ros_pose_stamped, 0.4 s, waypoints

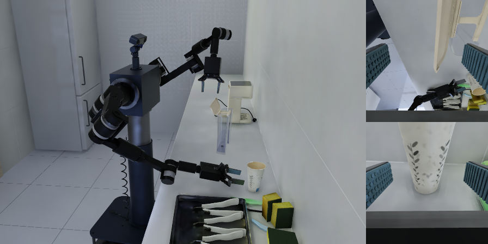R 695 -333 68, 95 24 -21, 24 -97 0, 83. L 456 123 349, -2 -26 -96, 100 -4 -1, 83. Base. Camera 759 -1738 852, -23 91 -34, 97 24 0
right_pose: {position: {x: 0.6950, y: -0.3328, z: 0.0679}, orientation: {x: -0.772, y: -0.094, z: -0.624, w: 0.077}}
right_gripper: {position: 0.0828}
left_pose: {position: {x: 0.4563, y: 0.1229, z: 0.3492}, orientation: {x: 0.714, y: 0.687, z: -0.100, w: 0.087}}
left_gripper: {position: 0.0827}
base: {forward: 0.0000, left: 0.0000, turn_left: 0.000}

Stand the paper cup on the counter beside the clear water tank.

right_pose: {position: {x: 0.6980, y: -0.3305, z: 0.0671}, orientation: {x: -0.772, y: -0.094, z: -0.624, w: 0.078}}
right_gripper: {position: 0.0844}
left_pose: {position: {x: 0.4565, y: 0.1230, z: 0.3491}, orientation: {x: 0.714, y: 0.687, z: -0.101, w: 0.087}}
left_gripper: {position: 0.0843}
base: {forward: 0.0000, left: 0.0000, turn_left: 0.003}
